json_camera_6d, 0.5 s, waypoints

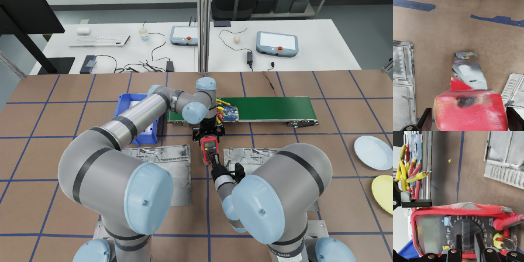R 74 119 917, -19 -46 86, 12 86 49, 19. L 59 60 928, 7 76 64, 98 -16 8, 88. Camera 930, -1 -50 -87
{"right": {"position": [0.074, 0.119, 0.917], "rotation": [0.974, -0.199, 0.108, 0.122, 0.863, 0.491], "gripper": 0.019}, "left": {"position": [0.059, 0.060, 0.928], "rotation": [-0.163, -0.624, 0.764, 0.984, -0.162, 0.078], "gripper": 0.088}}

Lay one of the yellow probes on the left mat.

{"right": {"position": [0.136, 0.080, 0.834], "rotation": [0.982, 0.059, 0.179, -0.106, 0.959, 0.264], "gripper": 0.026}, "left": {"position": [0.060, -0.002, 0.893], "rotation": [-0.251, -0.633, 0.732, 0.965, -0.219, 0.142], "gripper": 0.088}}
